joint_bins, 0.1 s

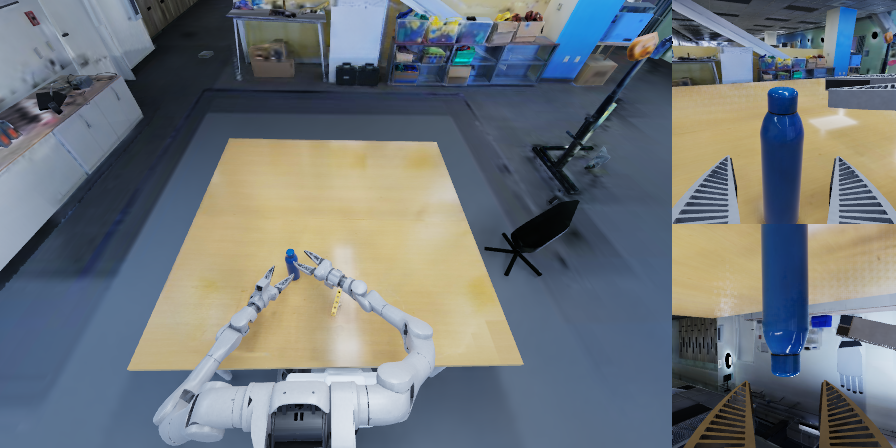R joints -39 -42 -80 -81 -121 -20 -12, 653 73 247, 58 81 -9, -81 58 1, 72. L joints 96 44 15 -110 -38 10 1, 613 167 182, 88 -39 -27, -40 -92 1, 103. Camera -91 -61 1401, 64 -3 -77, -1 -100 2

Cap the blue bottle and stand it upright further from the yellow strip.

128 128 128 128 128 128 128 158 128 128 128 128 128 128 128 220
